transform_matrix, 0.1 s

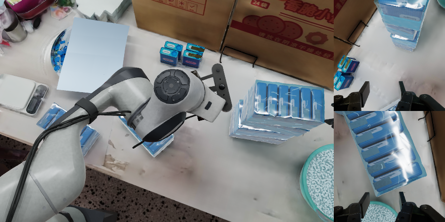R 523 -488 424, 9 20 -97, 96 -29 3, 53. L 500 -105 405, 29 -24 -93, -90 -41 -18, 53. Camera 199 -55 1237, 27 6 -96, 21 -98 0
right matrix: 0.272 0.958 0.094 0.523 0.936 -0.286 0.204 -0.488 0.222 0.032 -0.975 0.424; gripper: 0.053
left matrix: 0.338 -0.895 0.291 0.500 -0.880 -0.410 -0.239 -0.105 0.333 -0.175 -0.926 0.405; gripper: 0.053

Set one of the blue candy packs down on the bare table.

right matrix: 0.166 0.985 0.052 0.544 0.958 -0.173 0.228 -0.498 0.233 0.012 -0.972 0.425
left matrix: 0.240 -0.927 0.288 0.519 -0.923 -0.310 -0.229 -0.147 0.302 -0.211 -0.930 0.411
